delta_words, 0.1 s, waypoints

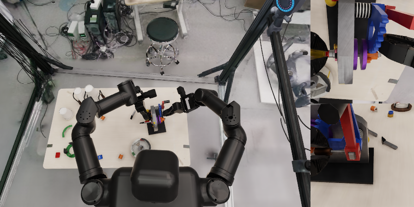R 60 1191 407, -71 70 -12, 69 72 12, 13. L -62 1164 372, 33 85 -41, 15 -47 -87, 8. Camera 1288, -1 93 38, 100 1 0

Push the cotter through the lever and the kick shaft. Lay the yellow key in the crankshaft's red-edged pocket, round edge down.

R away 1 tipaway 0 close 13 L down 1 tipaway 0 close 8
